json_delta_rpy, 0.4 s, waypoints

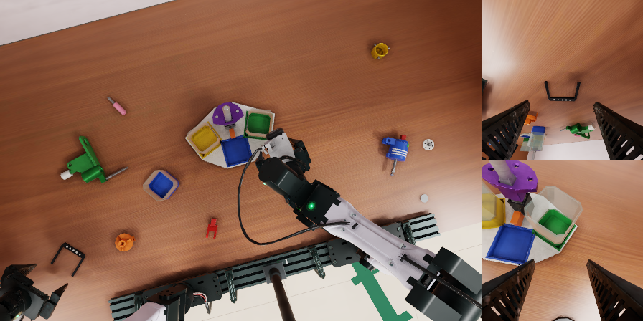R 303 -84 65, 64 2 -77, 18 -98 12, 76. L 138 553 61, 18 -19 -96, 72 69 0, 93. Camera 263 22 888, 4 -1 -100, -26 -97 0

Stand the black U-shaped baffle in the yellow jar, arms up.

{"right": {"position": {"x": 0.1, "y": 0.1, "z": 0.6}}, "left": {"position": {"x": 2.5, "y": -12.0, "z": -50.0}, "rotation": {"roll": -1.5, "pitch": 0.6, "yaw": 0.2}, "grip": 1.00}}
